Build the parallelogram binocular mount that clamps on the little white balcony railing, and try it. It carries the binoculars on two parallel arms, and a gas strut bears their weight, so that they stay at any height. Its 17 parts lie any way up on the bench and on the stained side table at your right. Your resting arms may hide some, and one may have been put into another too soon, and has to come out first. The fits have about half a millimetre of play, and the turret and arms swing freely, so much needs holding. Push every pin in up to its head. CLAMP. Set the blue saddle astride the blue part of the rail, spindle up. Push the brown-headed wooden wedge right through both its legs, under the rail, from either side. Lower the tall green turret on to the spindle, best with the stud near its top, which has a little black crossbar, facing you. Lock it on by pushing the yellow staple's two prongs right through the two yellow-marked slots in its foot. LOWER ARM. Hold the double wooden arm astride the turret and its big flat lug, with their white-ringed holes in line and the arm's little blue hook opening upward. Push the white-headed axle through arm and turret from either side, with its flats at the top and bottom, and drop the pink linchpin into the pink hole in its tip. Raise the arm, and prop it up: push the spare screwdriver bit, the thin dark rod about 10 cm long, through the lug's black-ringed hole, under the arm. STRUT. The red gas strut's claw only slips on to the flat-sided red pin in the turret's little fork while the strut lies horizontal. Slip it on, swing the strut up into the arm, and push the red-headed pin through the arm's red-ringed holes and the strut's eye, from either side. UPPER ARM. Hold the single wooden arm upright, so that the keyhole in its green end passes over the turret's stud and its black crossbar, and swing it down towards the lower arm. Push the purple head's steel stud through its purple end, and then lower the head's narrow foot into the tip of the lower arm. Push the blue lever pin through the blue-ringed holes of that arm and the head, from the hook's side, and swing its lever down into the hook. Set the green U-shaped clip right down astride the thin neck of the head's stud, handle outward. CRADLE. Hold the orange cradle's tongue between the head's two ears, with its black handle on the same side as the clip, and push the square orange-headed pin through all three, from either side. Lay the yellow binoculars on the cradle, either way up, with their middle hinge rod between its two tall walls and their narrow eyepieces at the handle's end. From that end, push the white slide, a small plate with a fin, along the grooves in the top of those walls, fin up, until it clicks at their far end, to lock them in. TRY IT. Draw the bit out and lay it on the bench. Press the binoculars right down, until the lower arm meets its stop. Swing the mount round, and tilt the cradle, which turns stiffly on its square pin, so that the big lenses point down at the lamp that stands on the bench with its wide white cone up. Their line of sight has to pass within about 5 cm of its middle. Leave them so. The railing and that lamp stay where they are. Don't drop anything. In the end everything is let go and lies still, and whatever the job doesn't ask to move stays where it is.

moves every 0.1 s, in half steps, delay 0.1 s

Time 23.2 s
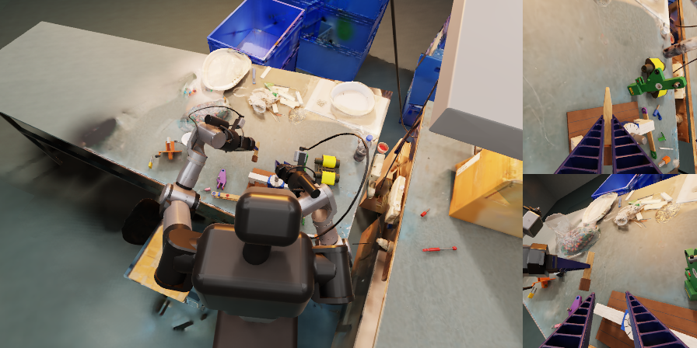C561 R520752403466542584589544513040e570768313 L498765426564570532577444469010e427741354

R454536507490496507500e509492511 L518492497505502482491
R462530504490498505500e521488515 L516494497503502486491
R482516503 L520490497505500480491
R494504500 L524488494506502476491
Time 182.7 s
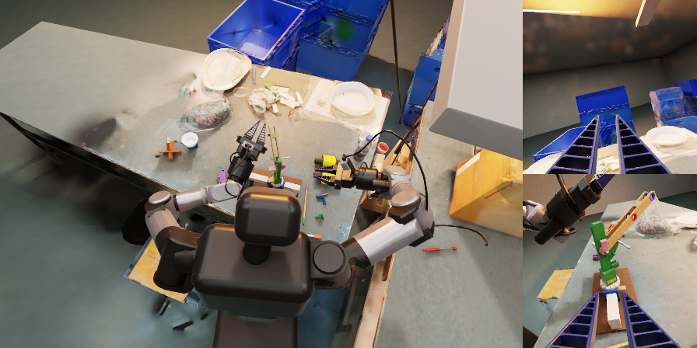C561 R557756390407521531534514593031e611694320 L503717427541454578591519463022e413746345

R552516473488526505500
R546518475490522503500
R540516475488522503500
R552516473486528503500
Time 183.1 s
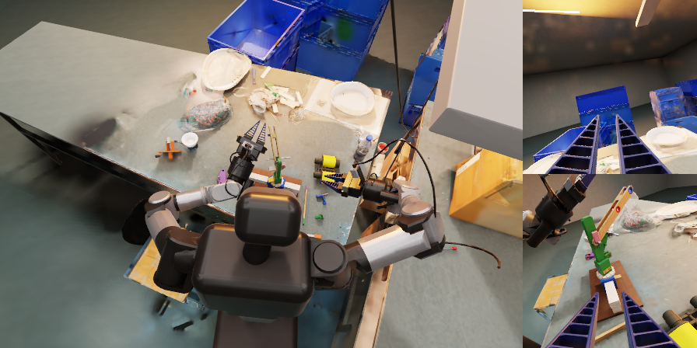C561 R566758386413521544548522585031e615692310 L503717427541454578591519463022e413746345

R544514475490522503500
R542514475490520505500
R554516472486526505500
R546518475488522503500
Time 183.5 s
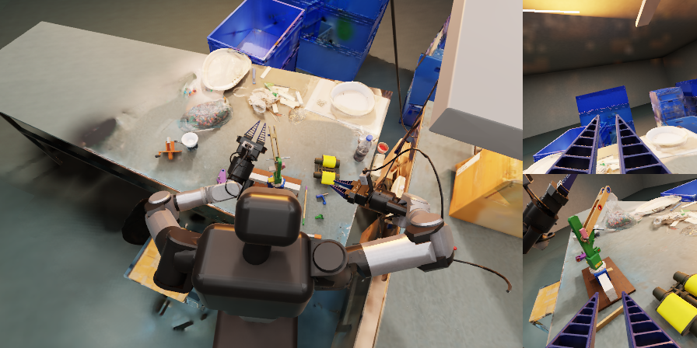C561 R576760381421523556561529574031e618691301 L503717427541454578591519463022e413746345

R540514475490522503500
R554516472488528505500
R546516475488522505500
R542516475488522503500
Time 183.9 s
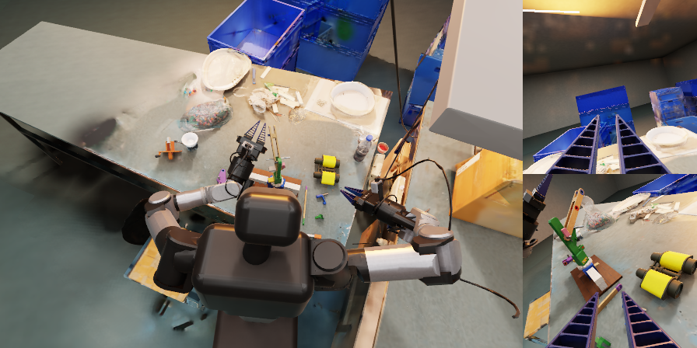C561 R587763376431526568572536559031e619689291 L503717427541454578591519463022e413746345

R554516470488528503500
R544514475490522503500
R542516475488520505500
R554518472486526505500
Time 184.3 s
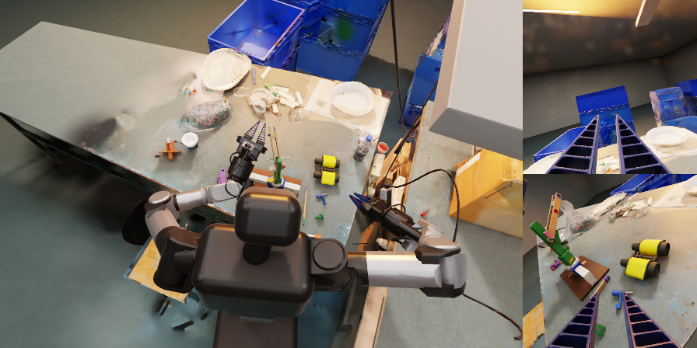C561 R596766371442530576580542544031e619688283 L503717427541454578591519463022e413746345

R544516475490522503500
R542514475490522505500
R554518470486528505500
R546516473488522503500
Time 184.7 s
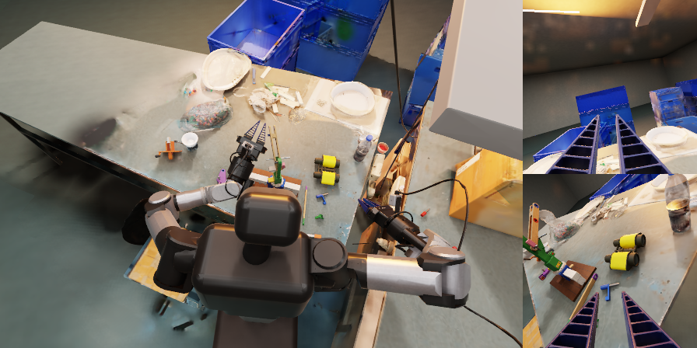C561 R607768366456534583584547526031e618687277 L503717427541454578591519463022e413746345

R542512475490522503500
R554516472488528505500
R542514475490522503500
R542514475490520503500e492500470
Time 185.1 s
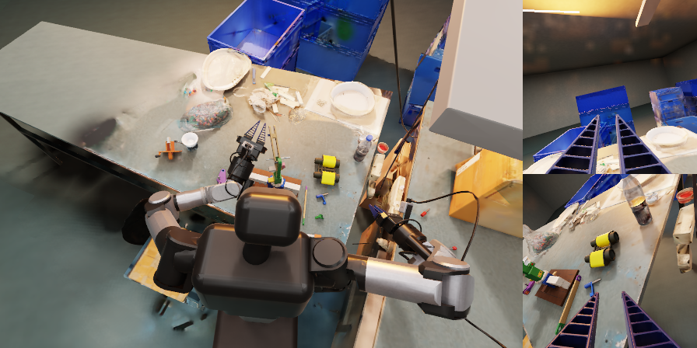C561 R617771361470540587586550507031e616685271 L503717427541454578591519463022e413746345

R554516470488526505500
R545512477490522503500
R545512477490522503500
R554516470488528505500
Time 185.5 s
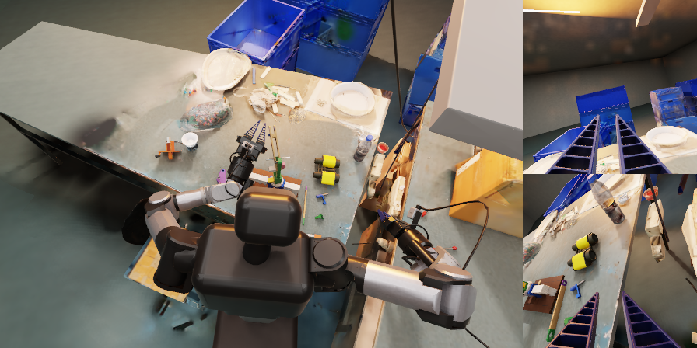C561 R627774356483546587584552489031e615685266 L503717427541454578591519463022e413746345

R544514473490522503500
R542512475490520503500
R554516472488526505500
R544514475490522503500
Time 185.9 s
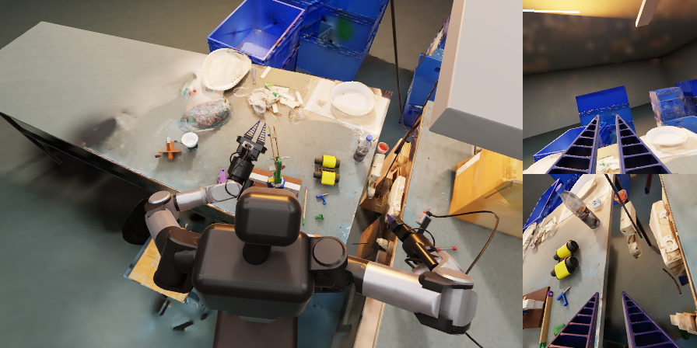C561 R637777351497552585579553471031e613683264 L503717427541454578591519463022e413746345

R546512475490522503500
R556514470486528505500
R546512473490522503500
R546512475490520501500
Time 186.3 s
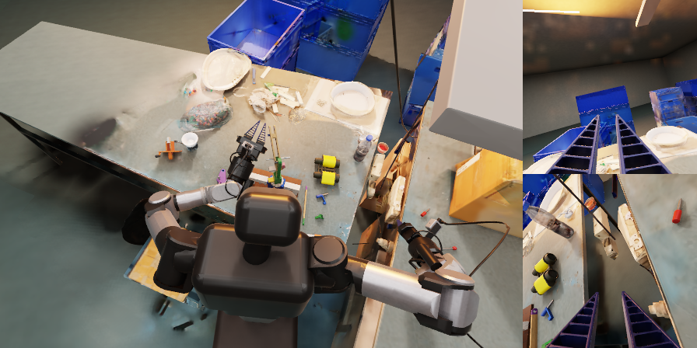C561 R647779346510559580571553453031e612682263 L503717427541454578591519463022e413746345

R558516468486528503500
R546512475490522503500
R544512475490520503500
R556518468486526505500
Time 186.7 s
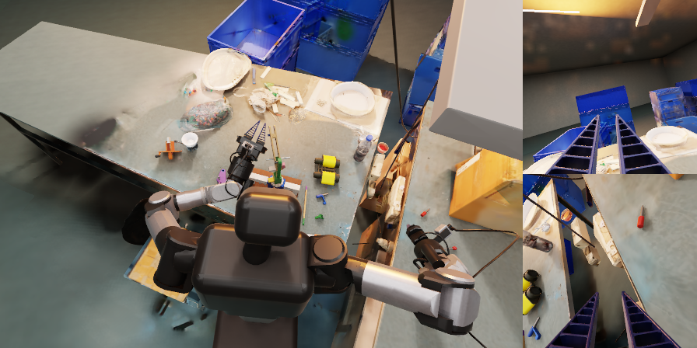C561 R657782340521564573561550438031e612681264 L503717427541454578591519463022e413746345

R544514475490520503500
R545512477490520501500e505500510
R558516470486528503500
R545512477490520503500
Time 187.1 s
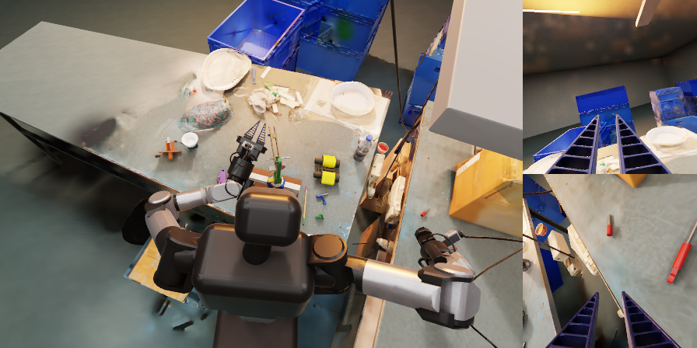C561 R667785335531571563547547425031e613680267 L503717427541454578591519463022e413746345

R544512475490520503500
R558516466486528503500
R546512475488520501500
R542512475490518501500
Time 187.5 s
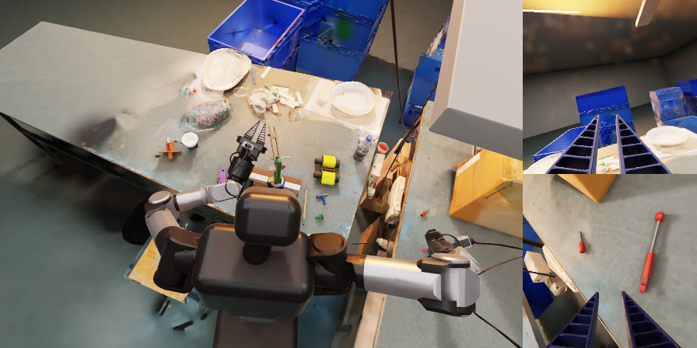C561 R677787330539576552531542415031e615680274 L503717427541454578591519463022e413746345

R546514473488522503500
R546512473488520503500
R529506484494510500500
R521506487494508498500
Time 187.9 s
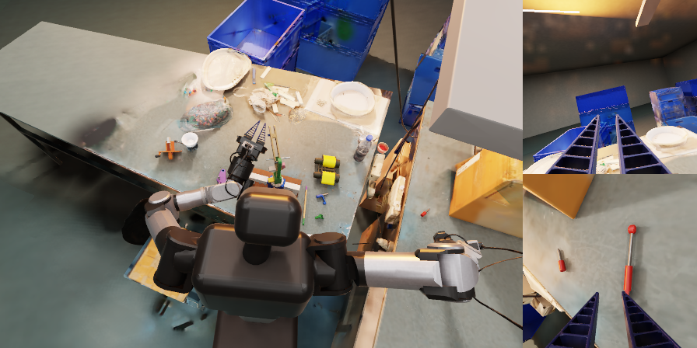C561 R686789325544580541518537409031e616681280 L503717427541454578591519463022e413746345

R521508487494510500500
R523506488496510500500
R519504489496508500500
R515506491496506500500
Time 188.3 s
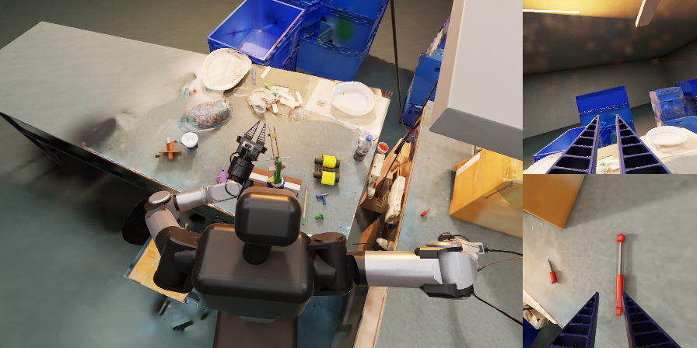C561 R690790322546581535511534406031e617683282 L503717427541454578591519463022e413746345

R514504493496506500500
R512504493496506502500
R514504495498504502500
R512504495498504500500
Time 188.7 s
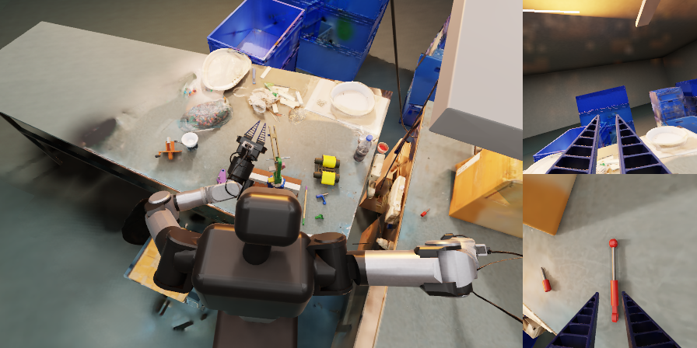C561 R693791321547583531506532405031e617684283 L503717427541454578591519463022e413746345

R506502496
hold
hold
hold
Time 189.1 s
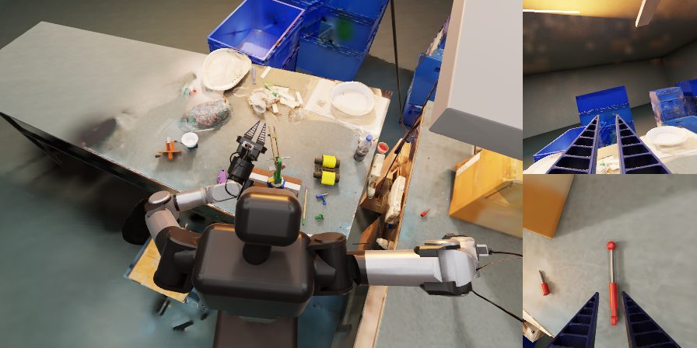C561 R694791321547583530505531405031e618685284 L503717427541454578591519463022e413746345

R508526503500500498486
R513548509500500498486
R509550511498498500492
R510532505
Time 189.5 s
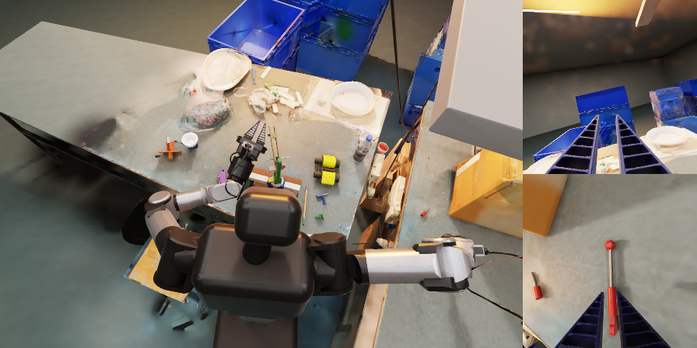C561 R695798322548583530506531405018e619690286 L503717427541454578591519463022e413746345

R510524505
R510522503
R510518503
R508514503
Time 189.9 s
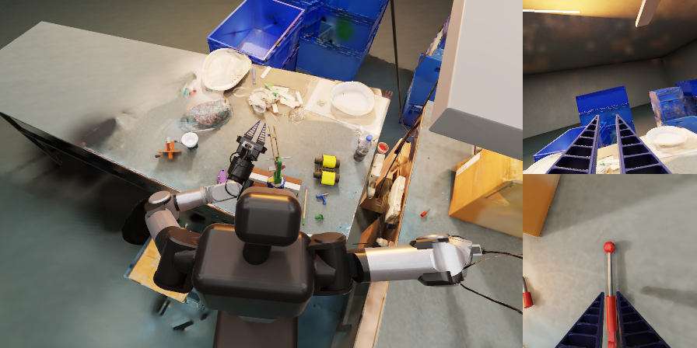C561 R697803324548583530506531405018e620696290 L503717427541454578591519463022e413746345

R508512503
R504510502e499510520
R504510500e499510522
R506510504
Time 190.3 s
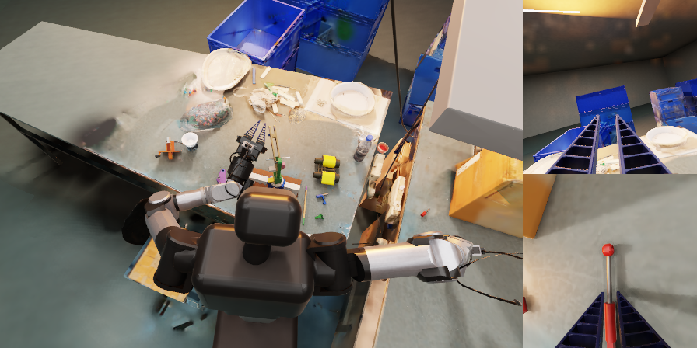C561 R698805324548583529506531405018e621699293 L503717427541454578591519463022e413746345

R506508504
R504504502
hold
hold
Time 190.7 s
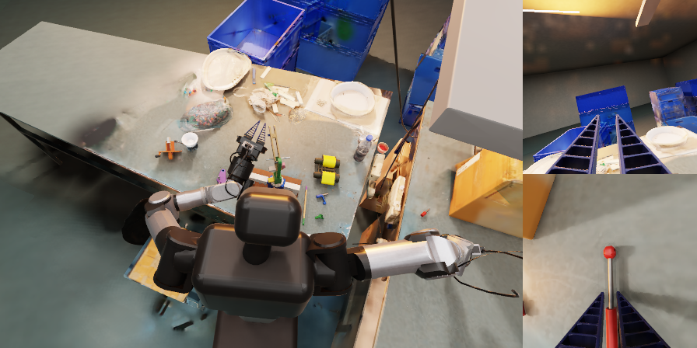C561 R699806325548583530506530405018e620701295 L503717427541454578591519463022e413746345

hold
R498500498500500500482
R498500498500500500482
R500500498500500500494
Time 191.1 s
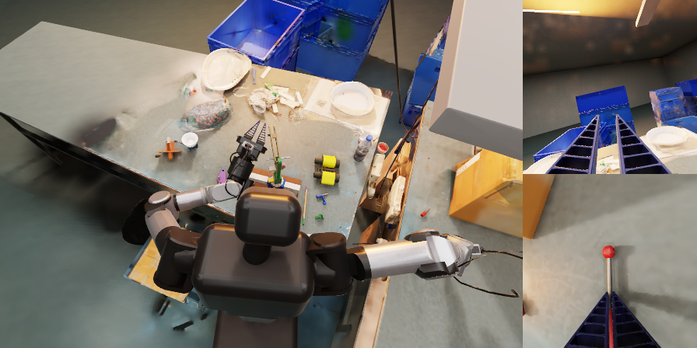C561 R699807325548583530506530405006e620701295 L503717427541454578591519463022e413746345

R500500500500500500495
R500500500500500500495
R500478500
R500454500
R504442502
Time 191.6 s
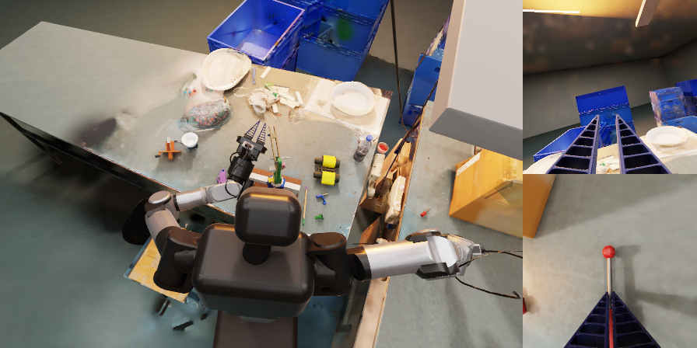C561 R699804324548583529506530405006e620699294 L503717427541454578591519463022e413746345

R500446504
R498468506
R498490506
R498500504
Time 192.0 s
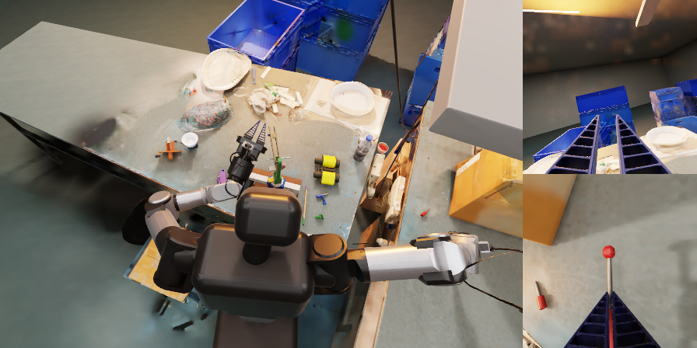C561 R699795324548583529506530405006e620692290 L503717427541454578591519463022e413746345

hold
hold
R477488516504496500495 L498500500492504497500
R454476531508490497495 L498498500484510495500
R439472542512486499495 L498492498482512497500
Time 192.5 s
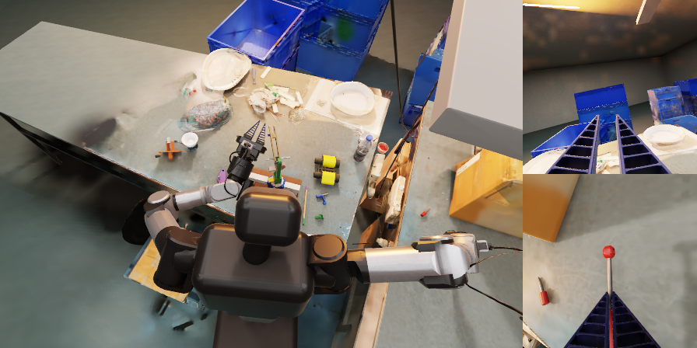C561 R697794325548582531508531405006e619690287 L503718427542457580590516460022e412745345

R454482537510490501495 L500490498490508499500
R458484529508490499495 L500490496490508497500
R450478531508488497495 L500496498482510495500
R440474538510488499495 L498488498482512495500
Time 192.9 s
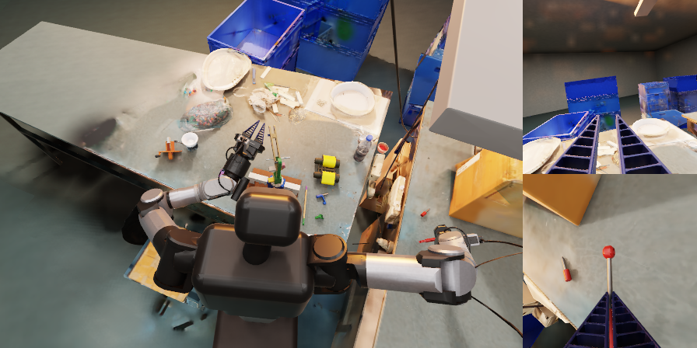C561 R687789332546579540517537409006e617685279 L502717427547465581588509453022e407741345

R458482527506490500495 L500490496490510497500
R459482523506490500495 L500492498490508497500
R450476529508488499495 L500496498484510497500
R440472536510486499495 L498488498484512497500
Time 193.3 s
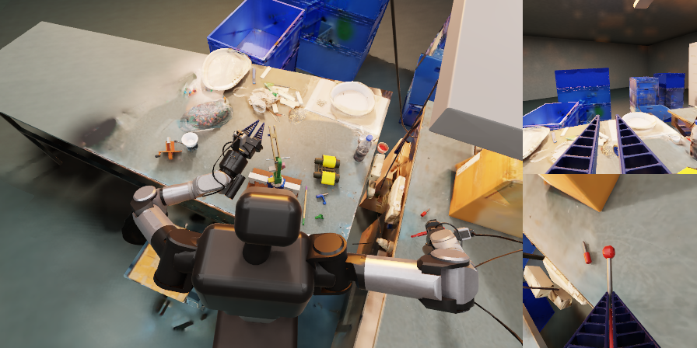C561 R677785338543577548524542412006e615680274 L502717427552473581584501447022e403735345

R460482525506490500495 L500490498490508497500
R462482525506492498495 L500492498490508497506
R450476531508488497495 L500496498484512495506
R438474536508486499495 L498490498482512495500
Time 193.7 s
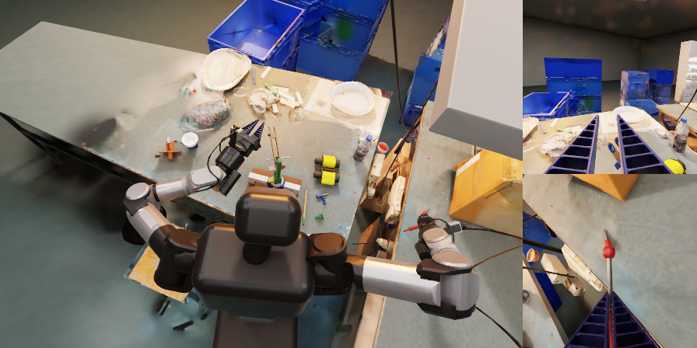C561 R668780344540573555531546417006e613677271 L501716427557481580580493441026e399729346

R462480527506490500495 L500492498488508499500
R460480525506490498495 L500490498490508499500
R450474531508488497495 L500494498484510495500e488474495
R438472538510486499495 L498492500482512495500e486470495
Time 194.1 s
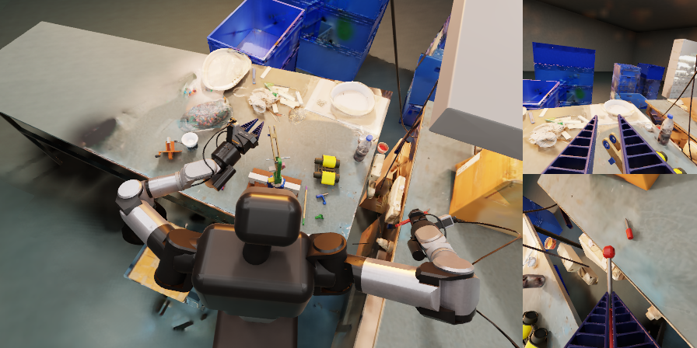C561 R658776350536570562538550422006e611675269 L501715427562489578576484437027e396722345

R462482525506490500495 L498492500490508497500
R460480527506490498495 L494492502490506499500
R450474531508488497495 L498496500484510497500
R440472536510486499495 L496492502484510497500
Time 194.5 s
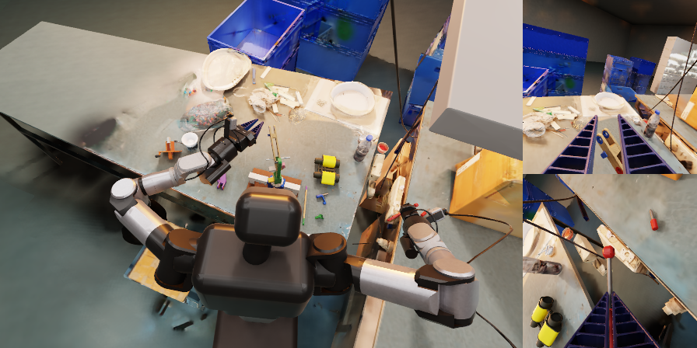C561 R649771356531566568544553428006e610673267 L501714426567495574571475434027e394716344

R462480525508490499495 L498496502488506497500
R460478527508490497495 L496496502488506497500
R450474531508488497495 L496498500484510497500
R438472538508486499495 L494492504484512497500
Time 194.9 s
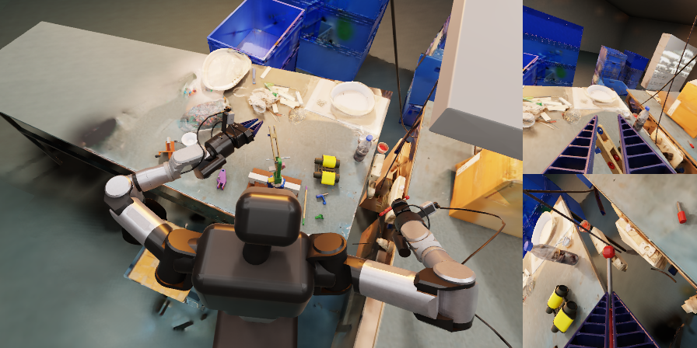C561 R639767362526562574550557435006e609673265 L501713426572502569566465433027e392709344

R461482523506492500495 L496494504488508499500
R461480523506490498495 L496496504488506499500
R450474531508488497495 L498496500484510497500
R438470538510486497495 L494494502484510497500
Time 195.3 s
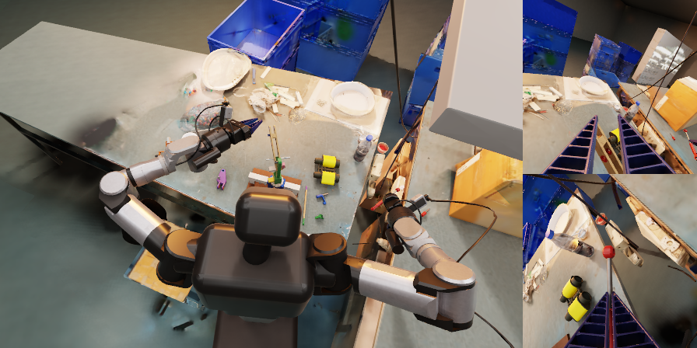C561 R630762368521558579555559441006e609672265 L500712426577508563560456433027e392700343

R459482523506490500495e504508494 L494496504490506499500
R459482523506490500495e504510496 L496496502488506497500
R448474531510488499495 L496496500484510495500
R438472538510486499495 L494492504484510497500
